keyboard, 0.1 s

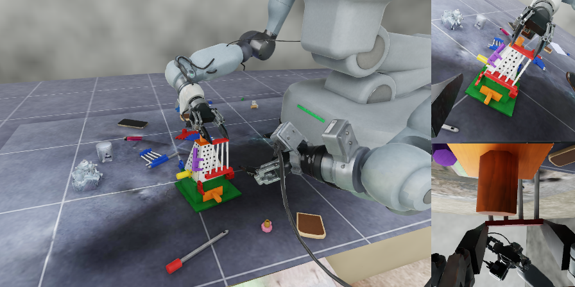R 10 360 685, 45 44 -78, 83 11 55, 56. L 84 310 536, -63 28 73, 61 -41 68, 101. Camera 584, 0 48 88, 100 0 0

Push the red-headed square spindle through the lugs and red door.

R> a1 x41
